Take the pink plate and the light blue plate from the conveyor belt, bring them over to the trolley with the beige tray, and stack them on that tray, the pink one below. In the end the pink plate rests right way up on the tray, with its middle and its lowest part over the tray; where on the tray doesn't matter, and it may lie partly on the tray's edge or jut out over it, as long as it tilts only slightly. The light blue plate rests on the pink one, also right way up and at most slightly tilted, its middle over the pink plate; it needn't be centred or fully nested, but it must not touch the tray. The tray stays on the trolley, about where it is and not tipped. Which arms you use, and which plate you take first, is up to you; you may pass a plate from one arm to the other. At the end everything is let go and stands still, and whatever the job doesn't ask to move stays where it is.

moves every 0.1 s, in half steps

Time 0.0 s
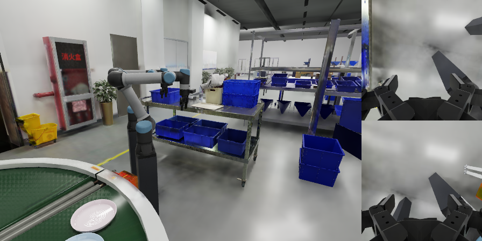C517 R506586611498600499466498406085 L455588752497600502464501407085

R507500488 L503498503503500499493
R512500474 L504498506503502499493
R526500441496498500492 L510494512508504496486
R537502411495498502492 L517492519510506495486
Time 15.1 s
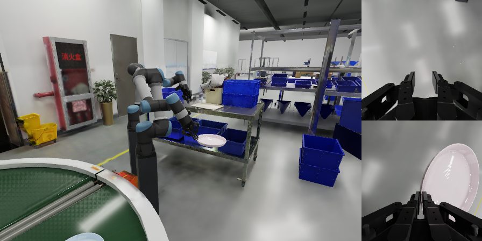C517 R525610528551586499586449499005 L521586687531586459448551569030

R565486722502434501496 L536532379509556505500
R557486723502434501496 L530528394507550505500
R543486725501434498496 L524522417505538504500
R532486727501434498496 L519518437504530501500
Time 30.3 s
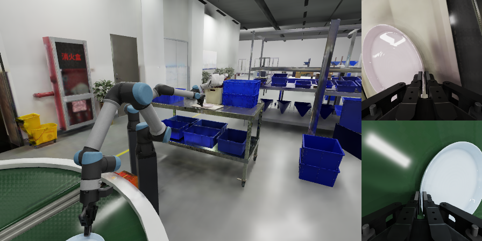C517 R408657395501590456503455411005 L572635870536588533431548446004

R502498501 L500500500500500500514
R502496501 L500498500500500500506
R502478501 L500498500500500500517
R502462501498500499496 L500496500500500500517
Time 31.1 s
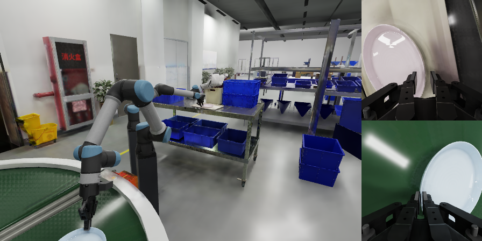C517 R408649395502589454504454411005 L571634870535588533431548446024

R496406499489502500496 L475424476
R494420500492502499496 L467402467
R494444500494502500496 L459376460
R494462500 L453356455
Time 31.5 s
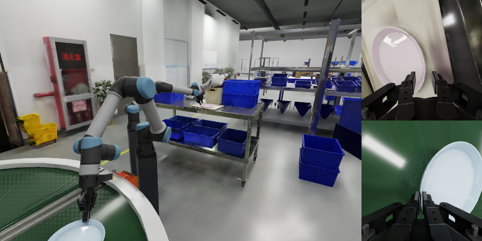C517 R409640395502587451503451413005 L567624866535588533431548446028

R494474500 L453354455
R494482500 L455358456
R494486500 L463384463
R494488500 L471408470
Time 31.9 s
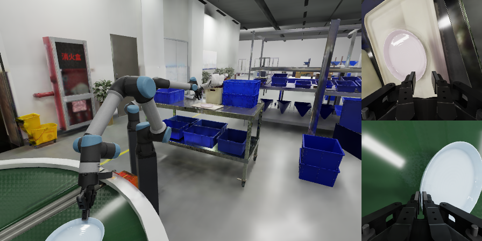C517 R408638395502587451503451413005 L562608862535588533431548446028

R496492500 L480438480
R498496499 L488460487
L494476493
L498484495
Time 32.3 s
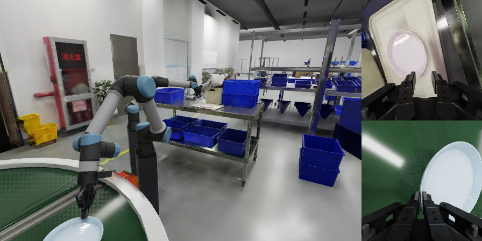C517 R408637395502587450503450413005 L560603860535588533431548446028

L499490497
L501496498
hold
hold
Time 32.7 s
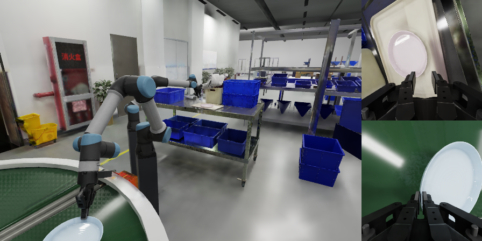C517 R408637395502587450503450413005 L560601859535587533431548446028

hold
hold
hold
hold
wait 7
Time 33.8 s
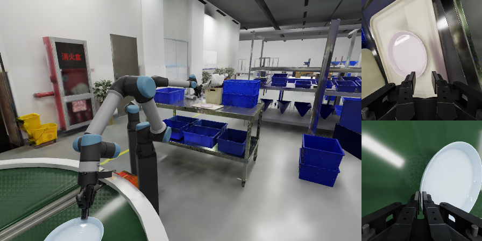C517 R408638395502587450503450413005 L560602859535588533431548446028

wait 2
R511496504500496500496 L497496490498502499500
R524494509500492500496 L495494479498506499500
R558486521500484500496 L490490447498514499500
R588478532500476500496 L487484421500522500500
R629468549500466500496 L480478382501534498500
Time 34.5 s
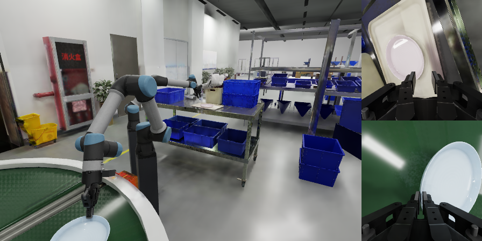C517 R414637397504587451508451413005 L559602855536588531428548449028

R658462562498458499496 L473472352501542498500
R681456577498450499496 L470470327499550497500
R694454586498446499496 L466468313498554499500
R698452598498444499496 L465468304498556499500
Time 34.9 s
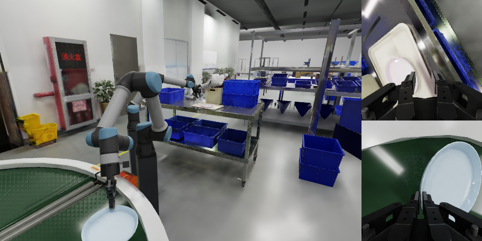C517 R434633405514587452524450417005 L556599835542588523420548464028

R699452607498444499496 L465468300498556499500
R698452617498444499496 L463468299498556499500
R693454624498442499496 L464470297498558499500
R688454633498442499496 L462472296498558499500
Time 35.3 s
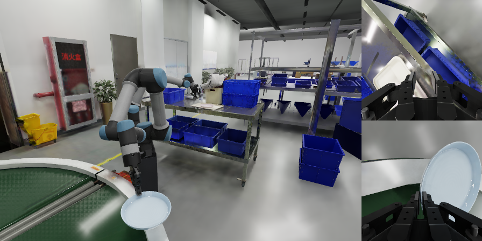C517 R458628419525587457543450425004 L553596812546588512414547483028

R683456640498442499496 L461472298498558499500
R675456650498442499496 L461474298499558497500
R671458656498442499496 L461476298499558497500
R664458662499442497496 L461478298498558499500
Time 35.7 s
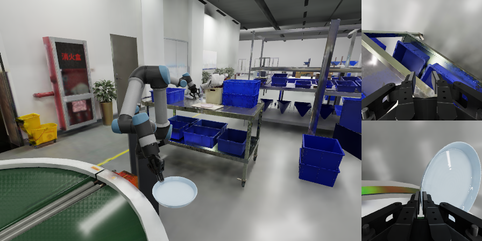C517 R479623436535586464560450437004 L548594787547588500412547504028

R658460669499442497496 L461480298500558500500
R651460675499442497496 L460482296500558500500
R645462681498442499496 L459484298500558500500
R635464688498442499496 L459486298498558499500
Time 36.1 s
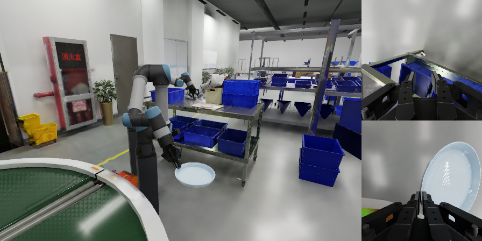C517 R498618456543586473573449454004 L544592763546588489415547525028

R630466692498442499496 L457486297498558499500
R621468698500442500496 L457488297497558501500
R614468701501442498496 L457490297499558502500
R605470707501442498496 L457492297499558502500
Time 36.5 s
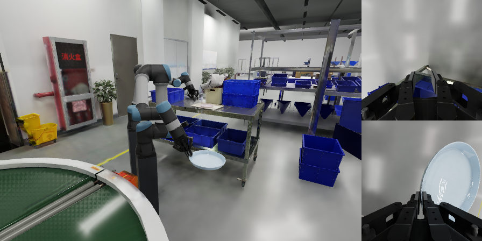C517 R513615480548586484582449472004 L540591739542588477424547544028

R597472710499442497496 L457494299499558502500
R589474716499442497496 L457496299500558500500
R581476719499442497496 L457496299500558500500
R572476722499442497496 L457498299500558500500
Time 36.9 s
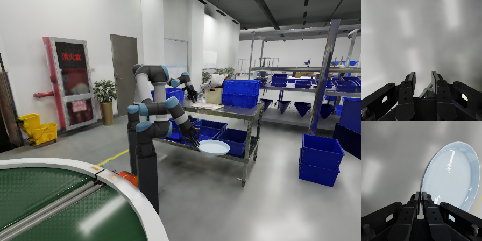C517 R524612505551586496586449493004 L535591715535588468436547561028

R564478726501442498496 L457498299499558502500
R553480726500442500496 L456500301499558502500
R546480728500442500496 L457500303499556502500
R537482731500442500496 L462500320497552501500
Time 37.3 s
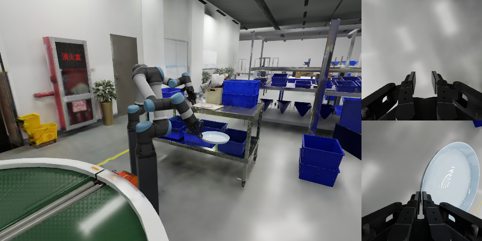C517 R532609532551586509585449514004 L531591691526588461452547574028

R530484732501442498496 L466500336497546501500
R519484733501442498496 L473500371498536499500
R510486734501442498496 L479500401500528500500
R500486732501442498496 L485498435500518500500
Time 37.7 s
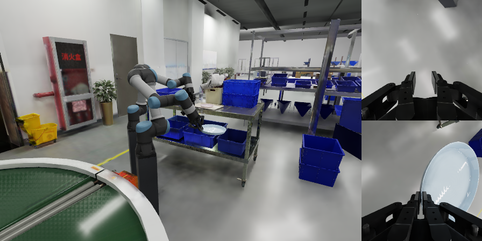C517 R535607560547586521579448533004 L527591674519588457465547581028

R491488733501442498496 L491498461500512500500
R481488732501442498496 L493498478500506500500
R470490732501442498496 L496498488
R459490728501442498496 L498498493
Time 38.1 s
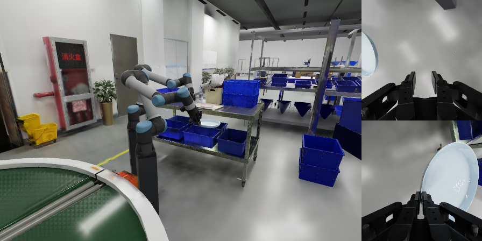C517 R534606588541585532568448551004 L527592671517588456468547582028

R450490724501442498496 L498498495
R445492703501448498496 L499498497
R443492684501452498496
R451494644501462498496
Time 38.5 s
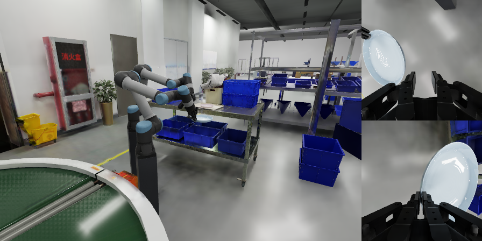C517 R528605613533585541555447565004 L526592670517588456468547582028

R459496611501472498496
R471496573500482500496
R482498542500490500496
R489498524
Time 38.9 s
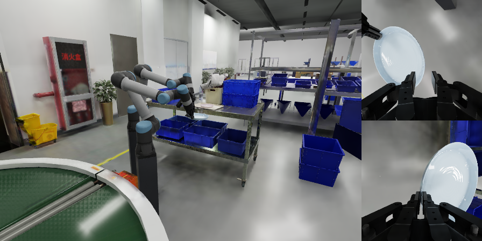C517 R524605623529585544548447570004 L526591670517588456468547582028

R494498511
R498498506
hold
hold
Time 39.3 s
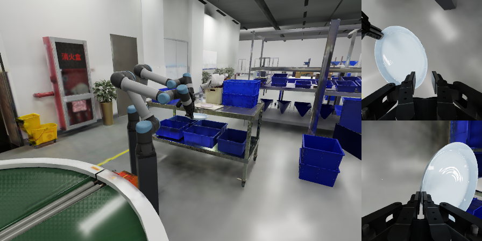C517 R523605624529585544548447570004 L526591670517588456468547582028

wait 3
L500506500
L499514497497500501500
L499534491
L499552485495502502500
L500572477
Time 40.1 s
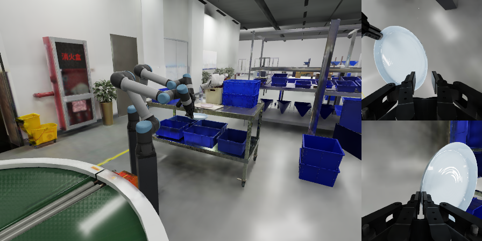C517 R523605624529585544548447570004 L527594670517588455468548582028

L502586471
L503584469497500503500
L505578470
L503562475
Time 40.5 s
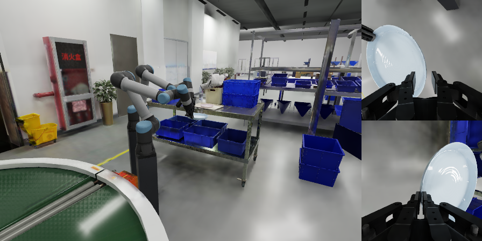C517 R523605624529585544548447570004 L527602666517587454468549581028

L503548480
L501534485
L499526491
L498518493499500502472
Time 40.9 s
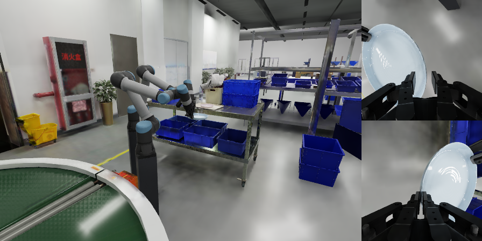C517 R523605624529585544548447570004 L528606665516587453468549581028

L497516497499500502472
L497512497499500502472
L497512497
L498510499502500501480
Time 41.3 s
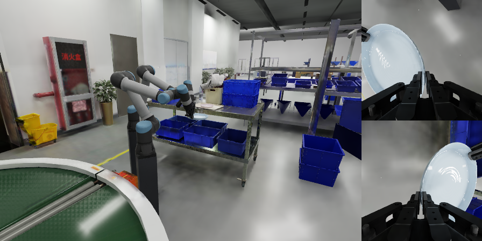C517 R523605624529585544548448570004 L528607664516587453468550581005

L499508497500500500493
L499506502
L499506502
L499504502
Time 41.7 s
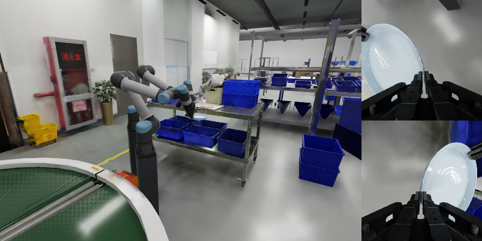C517 R523605624529585544548448570004 L528607665516587453468550581004

L499504502
hold
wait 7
R501498498500500500514
R501498498500500500512
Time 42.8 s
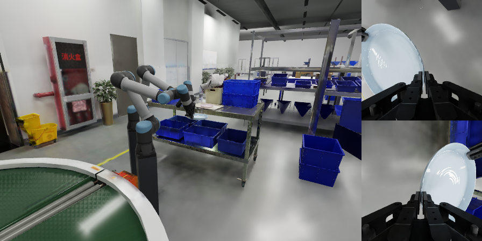C517 R523605624529585544548447570004 L528608665516587453468550581004

R499498497500500500522
R499496497500500500522
R497484490500500500513
R495474485499500497511
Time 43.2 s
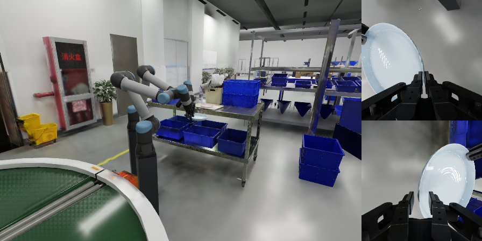C517 R523604624529585544548447570026 L528608665516587453468550581004

R491458473499500497518
R490446464499500497518 L499498502
R490436452498500499532 L503496516500496500496
R494430442498500499532 L505494532500492500496
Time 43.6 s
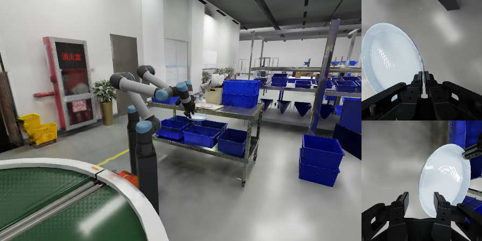C517 R522599621529585544547447570043 L528608665516587453467549581004

R499428434498502499534 L513490569502482501496
R503428427498502499531 L520486601502474501496
R509432424498502499527 L529482643502462501496
R511434423498500499525 L534480674503454499496
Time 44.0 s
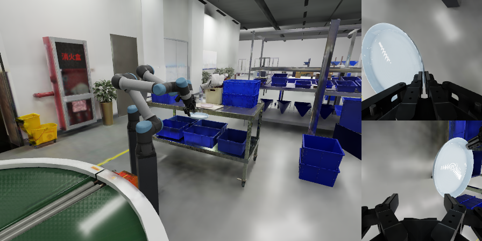C517 R522591613529585544547447570075 L530607676520587456459549577004

R511442429500500500511 L538478697503448499496
R511448436500500500509 L541478713503444499496
R509458448 L541478720501442498496
R506468460 L541478724501442498496
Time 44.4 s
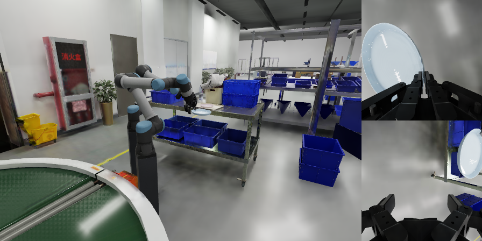C517 R523584605529585544547447570085 L535605700529588462443548567004

R504480472 L543478725501440498496
R502488482 L543478725503440499496
R502494488 L544480727503440499496
R501496492 L544484727503440499496
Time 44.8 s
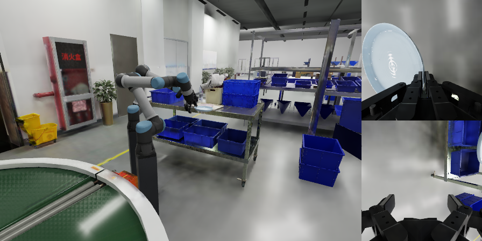C517 R524583603529585545547447570085 L539604723537588470430548553004

R500498494 L544490727502440501496
R500498496 L544492727502440501496
L544496727502440501496
L544498729502440501496
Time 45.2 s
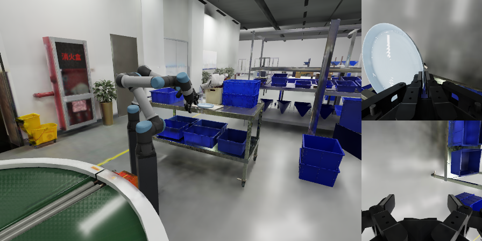C517 R524582602529585544547447570085 L545603754543588482418547532004

L544502729502440501496
L542506728502440501496
L542510728502440501496
L542512728502440501496
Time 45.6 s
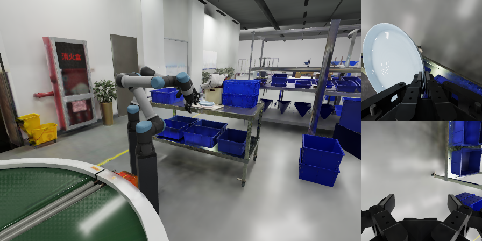C517 R524582602529585544548447570085 L550604781545589493412546512004

L542516728502440501496
L542518728502440501496
L540520728502440501496
L540522728502440501496
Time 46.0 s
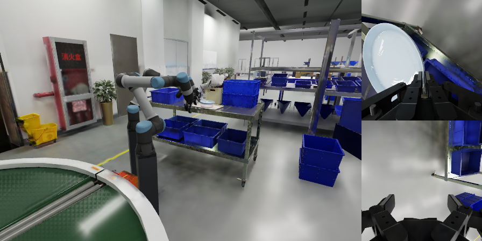C517 R524582602529585544548447570085 L555606808545589505411545490004

L540526728500440500496
L540528728500442500496
L538530727500442500496
L538532727502442501496
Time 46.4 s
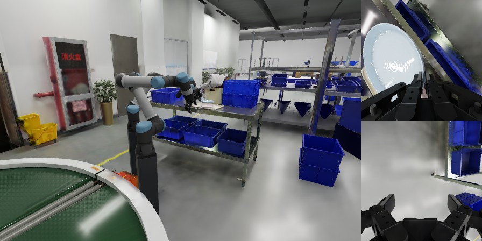C517 R524582602529585544548447570085 L561610834542589516416545469004

L542534718502444501496
L544534706502448501496
L546534677500458500496
L545532651500466500496
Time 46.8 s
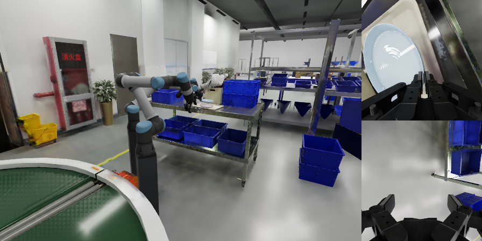C517 R524582602529585544547447570085 L566614859537589525425545452004

L538526610500476500496
L531520577500484500496
L521512548500490500496
L512506530
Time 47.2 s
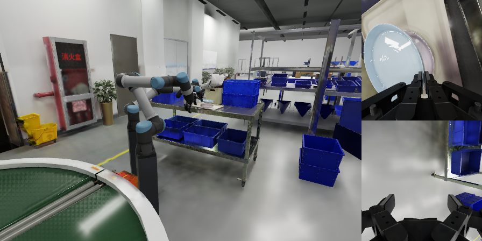C517 R524582602529585544547447570085 L570617869535590527428544446004

L506502517
L502500511
L499500508
L498498506
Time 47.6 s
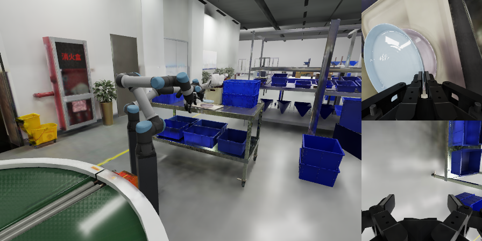C517 R524582602529585544547447570085 L571618870535590527429544445004

L498498506
L499498504
hold
hold
